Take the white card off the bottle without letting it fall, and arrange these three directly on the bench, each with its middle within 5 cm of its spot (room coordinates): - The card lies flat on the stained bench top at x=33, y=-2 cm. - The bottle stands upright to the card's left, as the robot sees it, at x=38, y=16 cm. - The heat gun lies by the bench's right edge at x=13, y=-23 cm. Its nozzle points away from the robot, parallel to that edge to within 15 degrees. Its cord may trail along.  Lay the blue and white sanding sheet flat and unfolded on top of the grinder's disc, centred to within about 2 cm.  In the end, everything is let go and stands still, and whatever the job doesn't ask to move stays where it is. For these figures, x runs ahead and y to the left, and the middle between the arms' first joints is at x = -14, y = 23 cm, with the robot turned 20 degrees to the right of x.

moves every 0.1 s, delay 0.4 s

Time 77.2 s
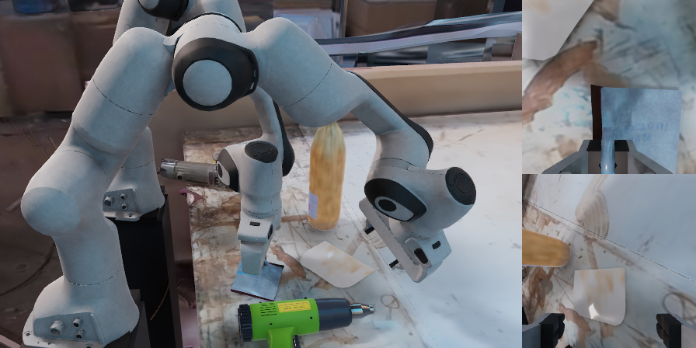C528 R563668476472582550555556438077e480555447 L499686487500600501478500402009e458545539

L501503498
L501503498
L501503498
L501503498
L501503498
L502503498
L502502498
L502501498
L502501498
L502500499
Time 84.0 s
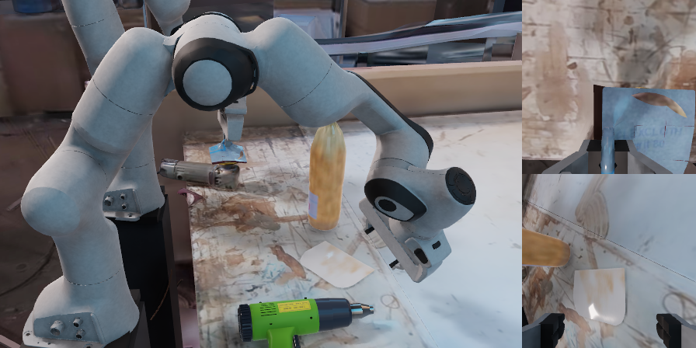C528 R563668476472582550555556438077e480555447 L473665601489599493523495403009e413527563

L498501504
L498501503
L498501502
hold
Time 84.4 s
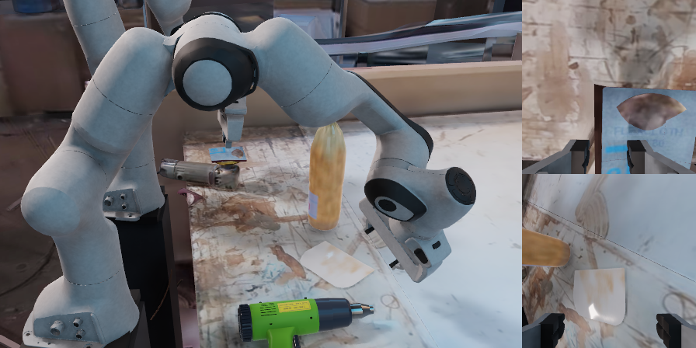C528 R563668476472582550555556438077e480555447 L473665602489599493522496403031e414527564

hold
hold
hold
hold
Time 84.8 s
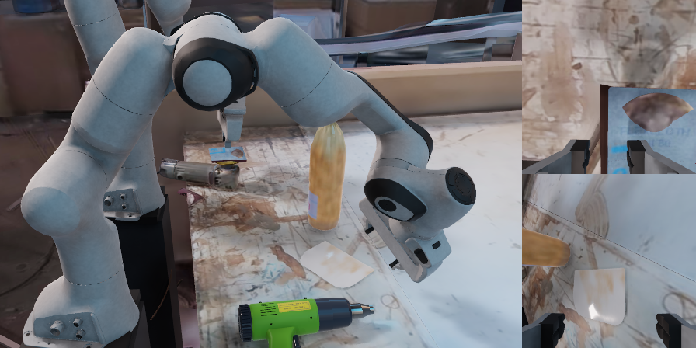C528 R563668476472582550555556438077e480555447 L473666603489599494522497402030e414527564

hold
hold
hold
hold
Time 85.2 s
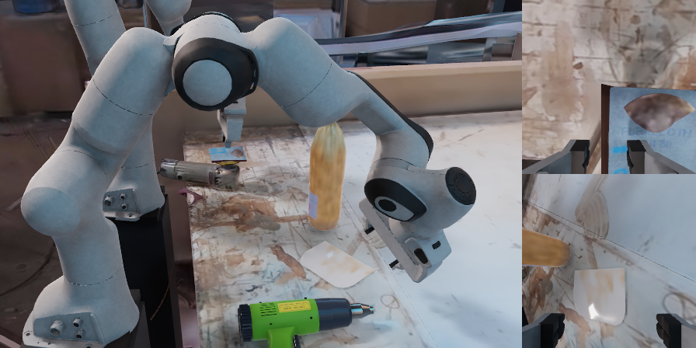C528 R563668476472582550555556438077e480555447 L473666603489599494523497403030e413527563

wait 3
L500493499
L500488499
L500474499
L500460499
L499450498
L500443499
L499449498
L498458497
L498472496
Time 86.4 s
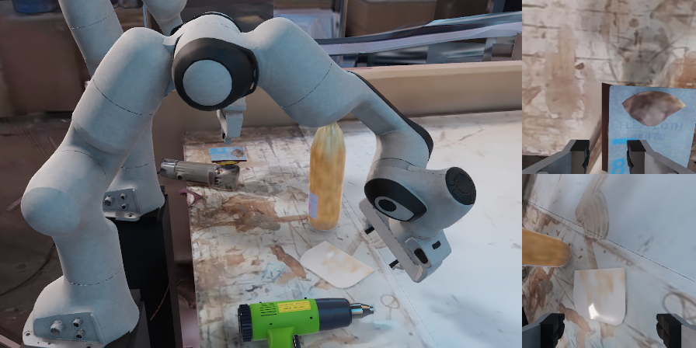C528 R563668476472582550555556438077e480555447 L473660603489599494523497403030e407528560

L498483496
L498490496
L498493496498501502500
L498494496498501502500
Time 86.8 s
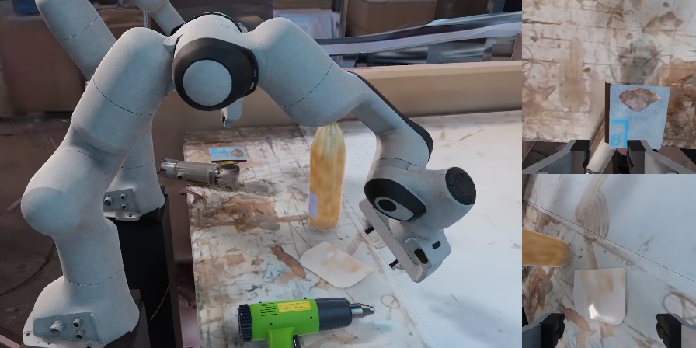C528 R563668476472582550555556438077e480555447 L473648603490599496523498403030e397529553

L500494497
L501494498
L502496499
L501498499
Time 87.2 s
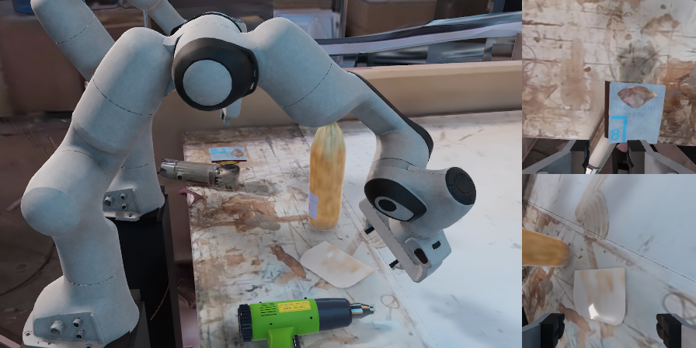C528 R563668476472582550555556438077e480555447 L472647603489599495523498403030e394530552

hold
hold
hold
hold
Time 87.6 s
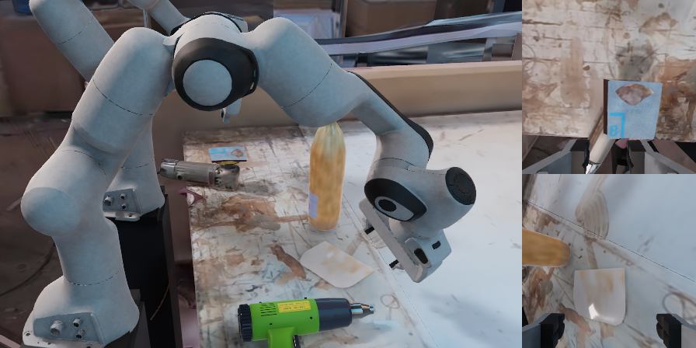C528 R563668476472582550555556438077e480555447 L473645603489599495522497403030e393530551

hold
hold
hold
hold
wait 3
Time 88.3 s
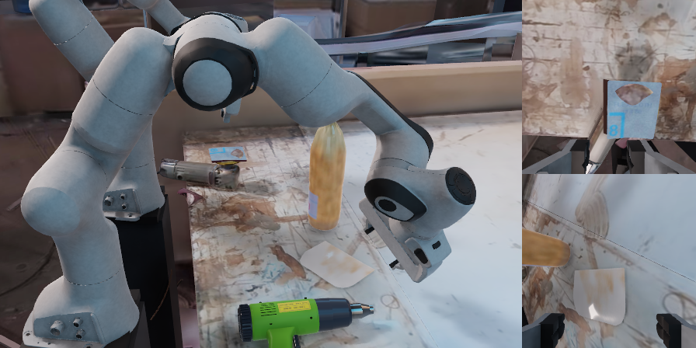C528 R563668476472582550555556438077e480555447 L472645603489599494522497403030e393530551

hold
hold
hold
hold
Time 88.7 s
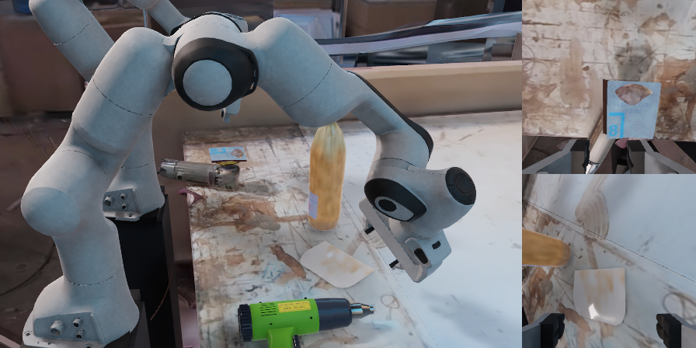C528 R563668476472582550555556438077e480555447 L473645603489599494522497403030e393530551

done
